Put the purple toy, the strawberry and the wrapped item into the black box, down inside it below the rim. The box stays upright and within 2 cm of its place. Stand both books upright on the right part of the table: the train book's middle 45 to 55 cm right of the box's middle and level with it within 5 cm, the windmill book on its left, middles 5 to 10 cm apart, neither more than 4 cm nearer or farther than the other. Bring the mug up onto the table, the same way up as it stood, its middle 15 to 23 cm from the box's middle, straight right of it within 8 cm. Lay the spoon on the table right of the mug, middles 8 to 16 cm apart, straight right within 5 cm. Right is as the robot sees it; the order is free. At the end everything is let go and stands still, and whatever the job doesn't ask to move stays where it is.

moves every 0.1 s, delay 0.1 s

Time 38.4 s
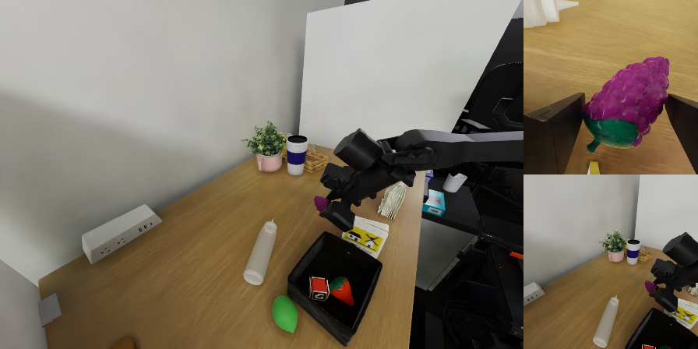C532 R542591340454583533542487590056

R496491465508469491500
R497491465508470491500
R497492467507471492500
R498492470507472494500
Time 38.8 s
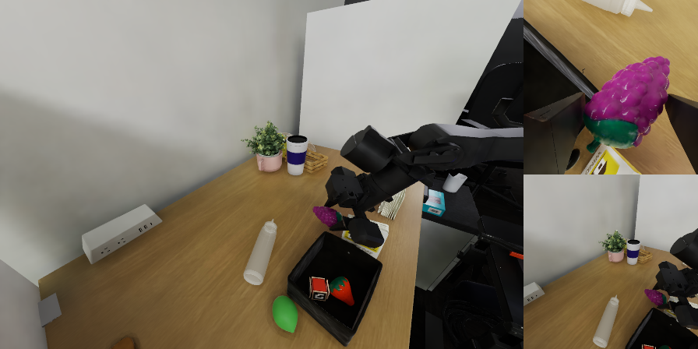C532 R541587326452585522500475597056

R499492472507474495500
R500493474506477496500
R500494477505480497500
R501494480505483497500
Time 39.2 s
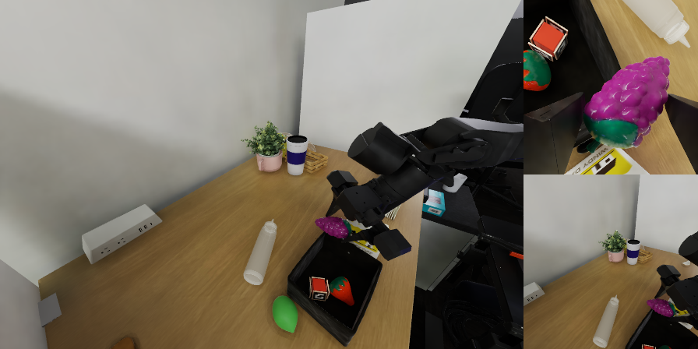C532 R540584316451587512466468588056

R501495484504486498500
R501496490503490499500
R500498494501494499500
R500499497
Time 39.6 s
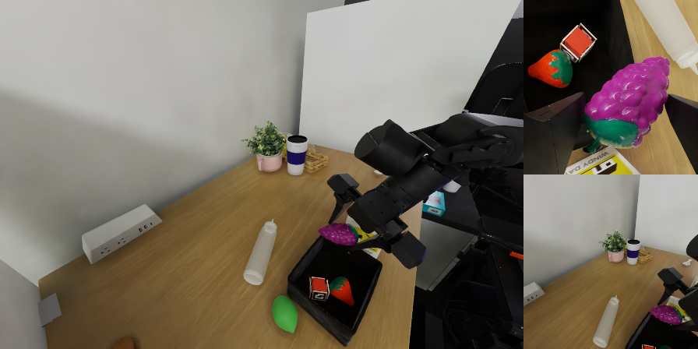C532 R541582310451587507450465579056

hold
hold
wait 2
R500506500
R500512500
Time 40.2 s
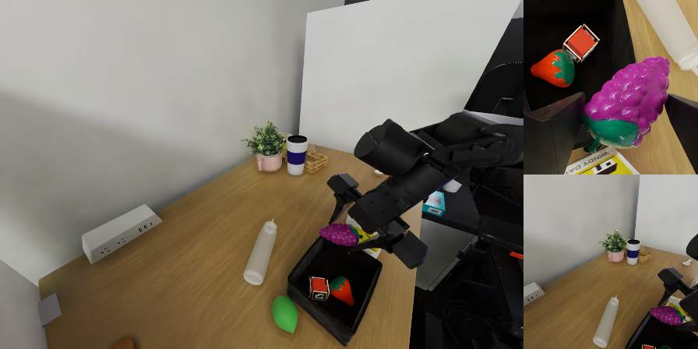C532 R541582310452587507449466579056

R499516500500500498500
R500515501
R500514500499500498500
R500515500
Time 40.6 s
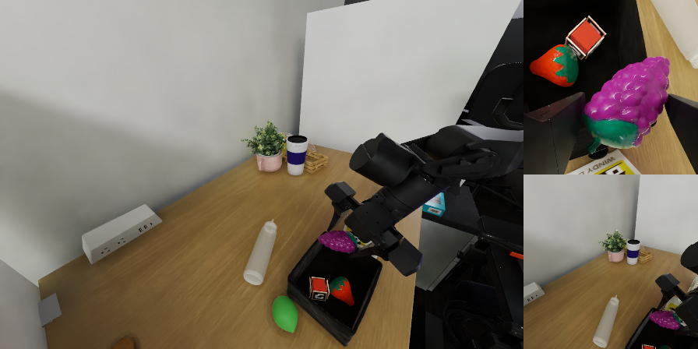C532 R541588310454588506448467579056

R500509501
R500511500500500499500
R500513501
R500514501500500498500
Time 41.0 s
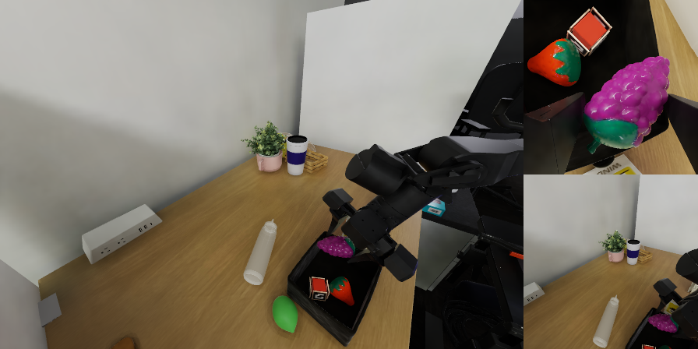C532 R541592310455589506448468579056

R500515500
R499515500500500498500
R499515500
R500510501
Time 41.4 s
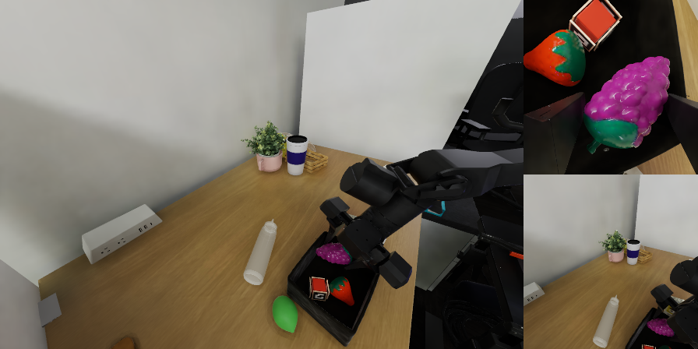C532 R541599310457590505447470579056

R500507500
R500506500
R500503501500500500514
R500501500499500500512
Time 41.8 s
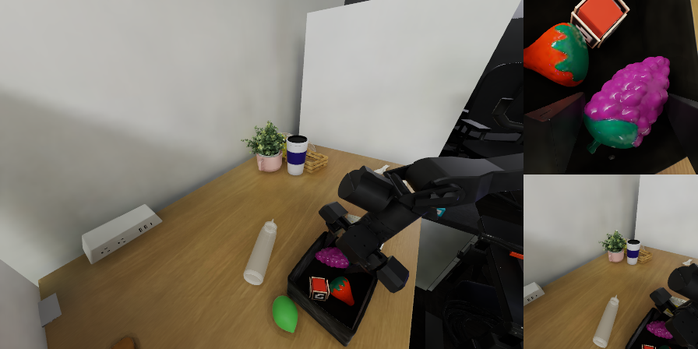C532 R541602310457590505447470579058

R500500501500500500507
hold
hold
hold
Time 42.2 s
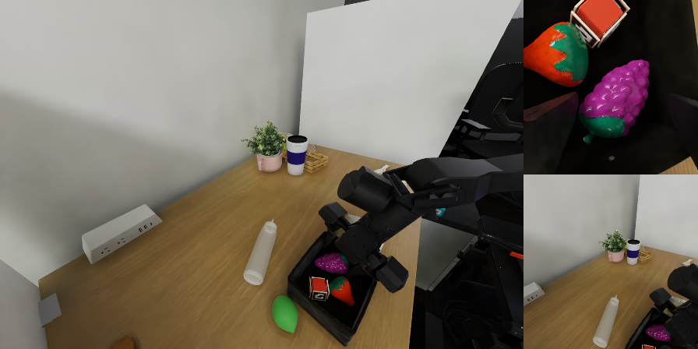C532 R541602310457590505447470579066

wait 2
R502494500
R503488499
R504485498500500501500
R504484499
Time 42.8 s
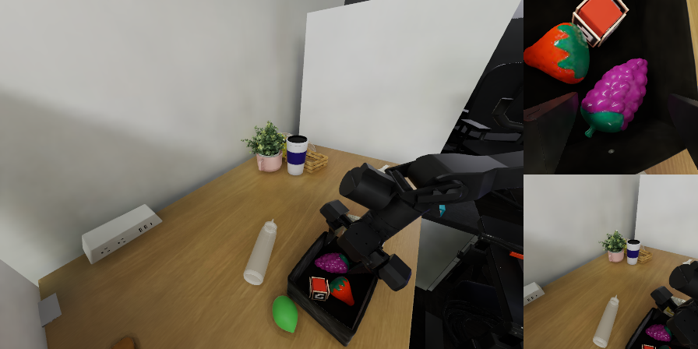C532 R542599310457590505447470579066

R504485499500500502500
R503487499
R503487499
R503487498
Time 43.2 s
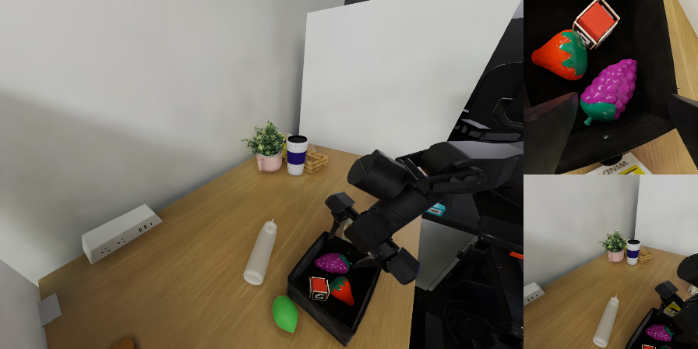C532 R543594309456589506447469579066

R503484498501500502500
R504485499
R504486499
R503487499
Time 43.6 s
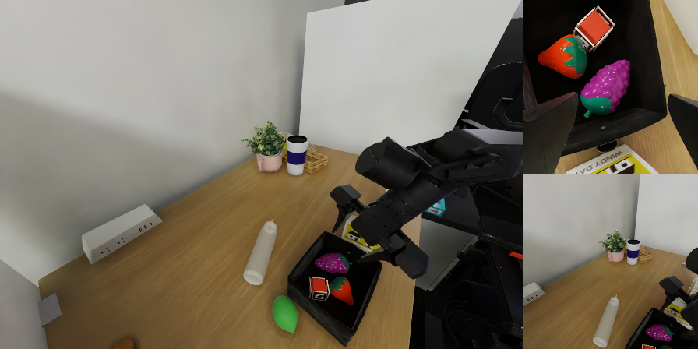C532 R544588309454589506448468579066

R503487499500500501500
R503486499
R504485498500500502500
R504485499
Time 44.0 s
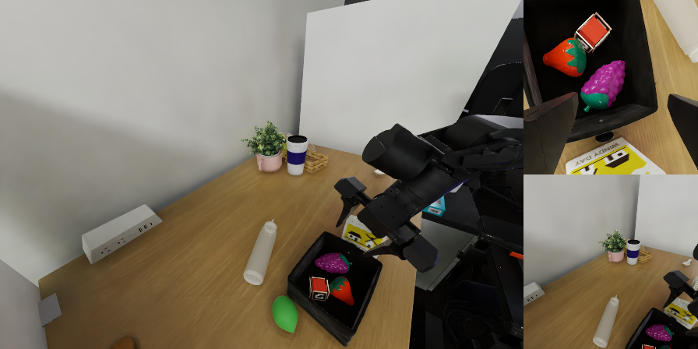C532 R545583309453588506448467579066

R504485498501500501500
R503487499
R502493500
R500498499
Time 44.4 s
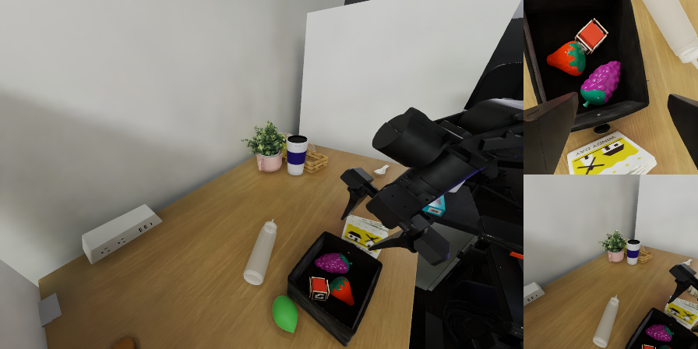C532 R547578309452588507449466579066

hold
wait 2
R504502506
R515505523499499497500
R531509545498498493500
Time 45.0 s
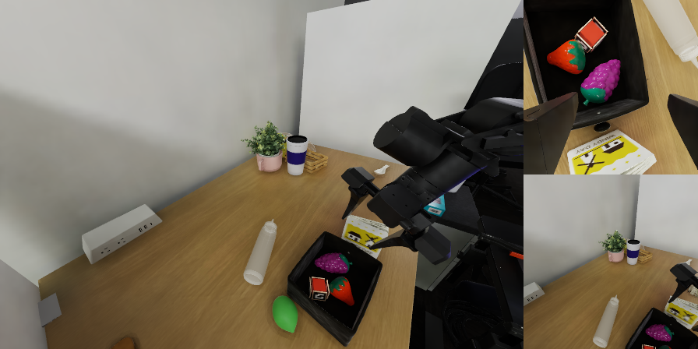C532 R548578310453588507449466579066

R547511562497498490500
R561512569495497490500
R572511569493497491500
R578509563491497493500
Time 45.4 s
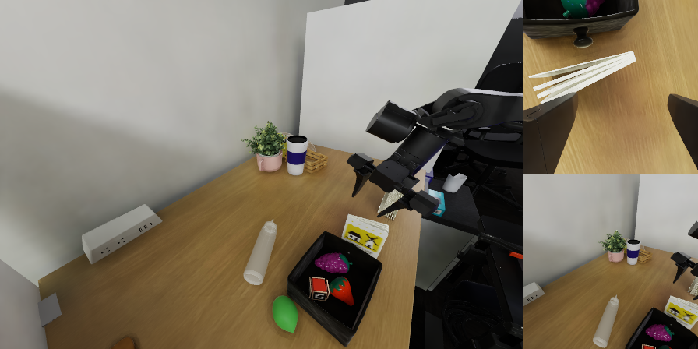C532 R567582336464593500443477579066

R580506553490498496500
R576503541489498499500
R566501531491499501500
R550498520493499502500
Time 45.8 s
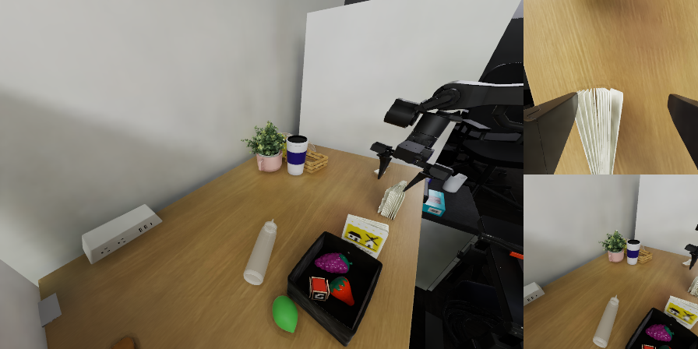C532 R597584358468594486440491580066

R529499510496499502500
R511499503
hold
hold
